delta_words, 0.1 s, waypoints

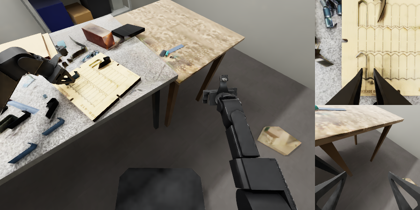R 296 517 390, 8 53 84, 99 -15 0, 100. L -386 431 389, 28 91 32, 79 -3 -61, 25. Base. Camera 468, 1 86 51, 100 -1 0

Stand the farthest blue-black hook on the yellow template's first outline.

R right 0 close 1 L right 9 up 9 away 4 tipaway 2 open 1 B499500500
